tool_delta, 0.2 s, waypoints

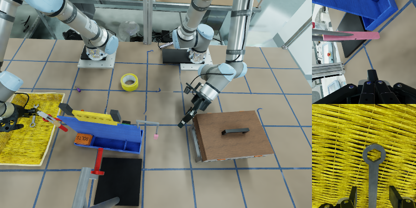R -652 785 346, -6 95 31, -98 0 -22, 51. L 150 636 246, -56 61 -56, 30 78 55, 0. Camera 813, 5 87 49, 100 -5 0

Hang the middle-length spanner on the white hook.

R500500503500500501460 L500500500500500500501
